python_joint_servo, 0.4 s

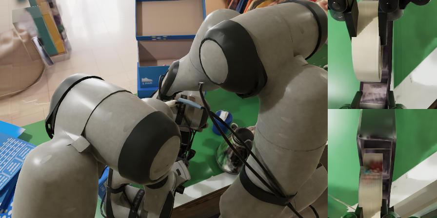R joints 6 14 1 -153 37 144 16, 301 -146 111, -32 32 -89, -71 -71 0, 21. L joints -51 32 -10 -158 -22 210 5, 248 -99 70, 24 -22 -94, -69 -72 -1, 33. Camera -97 58 1003, 58 -24 -78, -38 -93 0
right.servo_j([0.100, 0.251, 0.025, -2.678, 0.652, 2.522, 0.285])
right.gripper.move(0.021)
left.servo_j([-0.888, 0.555, -0.177, -2.757, -0.382, 3.659, 0.094])
left.gripper.move(0.033)

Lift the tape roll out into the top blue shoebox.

right.servo_j([0.029, 0.068, -0.068, -2.582, 0.462, 2.162, 0.385])
right.gripper.move(0.000)
left.servo_j([-0.884, 0.556, -0.180, -2.739, -0.369, 3.619, 0.091])
left.gripper.move(0.000)
